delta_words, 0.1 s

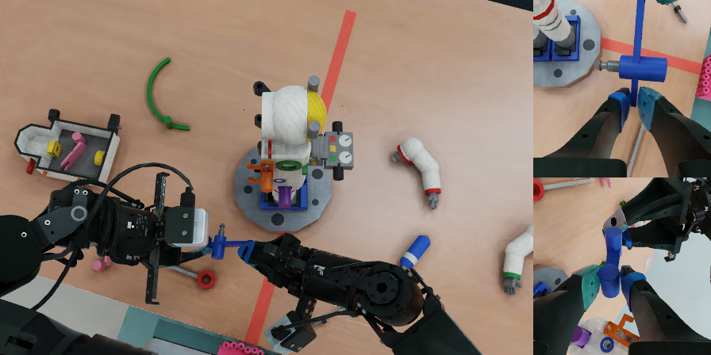R -19 736 139, -81 48 32, -47 -87 14, 15. L -85 775 158, 68 73 0, -3 3 -100, 4. Camera 912, 0 95 31, 100 0 0

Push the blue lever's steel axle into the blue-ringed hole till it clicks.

R right 0 tipaway 0 close 15 L right 0 close 4
